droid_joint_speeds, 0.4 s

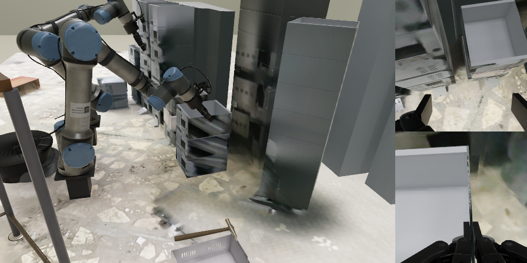R joints -73 -100 -121 -9 85 8, 635 -227 332, 64 9 -77, 11 -99 -3, 5. L joints -46 -53 -112 -84 71 41, 374 307 565, 49 1 -87, -2 -100 -2, 88. Camera 244 -1444 910, 23 86 -45, 97 -24 3

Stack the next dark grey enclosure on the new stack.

[0.00, 0.00, 0.00, 0.01, 0.00, 0.00, 1.00, 0.00, 0.00, 0.00, 0.00, 0.00, 0.00, 0.00]
